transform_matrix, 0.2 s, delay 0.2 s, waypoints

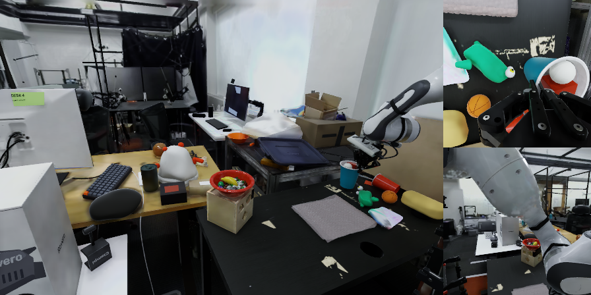R 526 -519 138, 22 -9 -97, 91 -34 24, 6. Camera 239 595 597, 72 -60 -35, -64 -77 0
matrix: 0.352 0.910 0.219 0.526 0.936 -0.339 -0.095 -0.519 -0.012 0.239 -0.971 0.138; gripper: 0.006

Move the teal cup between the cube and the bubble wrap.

matrix: 0.358 0.908 0.215 0.527 0.934 -0.349 -0.084 -0.504 -0.001 0.231 -0.973 0.184; gripper: 0.000
